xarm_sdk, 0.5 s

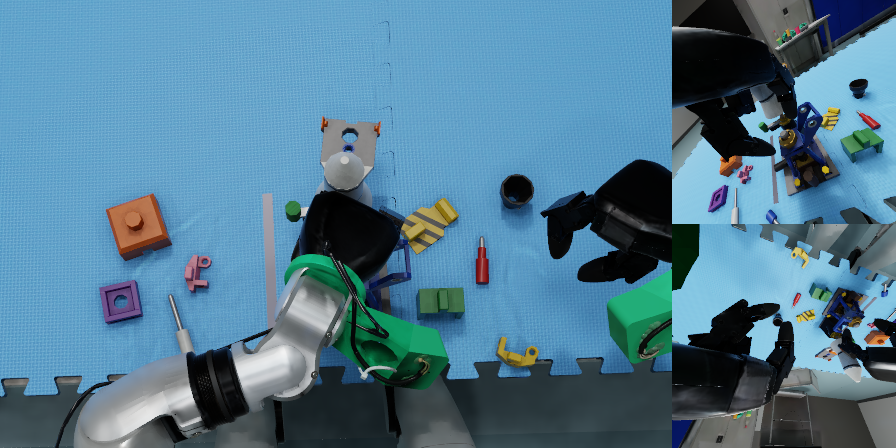R 285 -210 190, -14 34 -93, 67 72 17, 20, tips -2 69 133, -2 97 131, -43 38 56. L 304 -7 134, 10 14 -98, -71 70 3, 48, tips 8 -58 135, 6 -111 136, -37 -38 67. Camera 79 29 1040, 29 -2 -96, -7 -100 0
right.set_servo_cartesian([285.1, -209.7, 190.5, 169.9, -19.2, 140.5])
right.set_gripper_position(165)
right.move_thumb(-2.2, 69.1, 133.0)
right.move_index(-2.5, 96.6, 131.3)
right.move_middle(-42.9, 38.4, 56.2)
left.set_servo_cartesian([304.5, -6.7, 133.5, 178.3, 9.8, -135.1])
left.set_gripper_position(389)
left.move_thumb(8.3, -57.6, 135.2)
left.move_index(6.1, -111.0, 136.4)
left.move_middle(-37.5, -37.6, 66.7)

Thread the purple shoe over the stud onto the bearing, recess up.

right.set_servo_cartesian([285.1, -209.5, 190.5, 169.9, -19.2, 140.4])
right.set_gripper_position(218)
right.move_thumb(-2.2, 69.7, 132.8)
right.move_index(-2.3, 95.9, 131.1)
left.set_servo_cartesian([273.3, 49.4, 158.6, 180.6, 5.0, -123.9])
left.set_gripper_position(528)
left.move_thumb(7.4, -52.5, 135.7)
left.move_index(4.8, -115.9, 137.1)
